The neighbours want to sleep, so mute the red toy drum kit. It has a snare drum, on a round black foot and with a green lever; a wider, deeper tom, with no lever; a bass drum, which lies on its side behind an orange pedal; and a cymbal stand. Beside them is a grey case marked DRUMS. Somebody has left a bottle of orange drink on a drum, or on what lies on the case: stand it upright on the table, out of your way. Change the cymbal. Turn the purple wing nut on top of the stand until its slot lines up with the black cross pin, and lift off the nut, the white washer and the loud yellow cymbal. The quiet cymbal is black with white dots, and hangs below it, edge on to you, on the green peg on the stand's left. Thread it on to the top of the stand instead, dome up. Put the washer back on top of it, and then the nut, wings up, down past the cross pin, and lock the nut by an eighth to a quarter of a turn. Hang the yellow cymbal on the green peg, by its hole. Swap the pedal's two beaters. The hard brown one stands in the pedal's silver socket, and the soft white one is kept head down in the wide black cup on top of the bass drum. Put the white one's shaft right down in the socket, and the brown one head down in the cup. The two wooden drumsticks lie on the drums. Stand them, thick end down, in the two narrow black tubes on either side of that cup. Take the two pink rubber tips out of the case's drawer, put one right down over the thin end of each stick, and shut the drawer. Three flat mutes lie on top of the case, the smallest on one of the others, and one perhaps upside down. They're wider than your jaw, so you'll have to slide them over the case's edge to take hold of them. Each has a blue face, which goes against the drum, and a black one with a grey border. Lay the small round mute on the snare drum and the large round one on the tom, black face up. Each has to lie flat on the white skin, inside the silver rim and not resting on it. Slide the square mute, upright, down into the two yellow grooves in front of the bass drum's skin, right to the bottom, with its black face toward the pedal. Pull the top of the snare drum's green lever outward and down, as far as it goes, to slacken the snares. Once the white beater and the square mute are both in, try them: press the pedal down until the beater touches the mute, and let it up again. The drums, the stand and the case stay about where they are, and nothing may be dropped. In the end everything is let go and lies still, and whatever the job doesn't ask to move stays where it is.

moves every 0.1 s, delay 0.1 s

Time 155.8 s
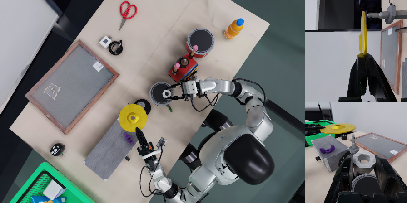C585 R509747280402510483482499598032e596759285 L483747248459502591502600499003e529763174

L479529446500483502498
L479538447499483502498
L481545451498482501498
L482550452498481501498
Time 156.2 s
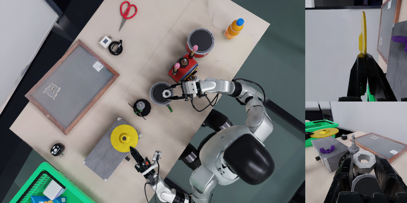C585 R509747280402510483482499598032e596759285 L476755228440499580500600502003e542761169

L484549459498481500498
L486547464497482499498
L493535479498489499498
L498527490498495499498
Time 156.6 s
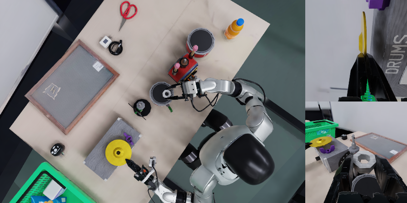C585 R509747280402510483482499598032e596759285 L469771213423498563499600501003e547764172

L502518497
L503514498
L503510499
L503507499
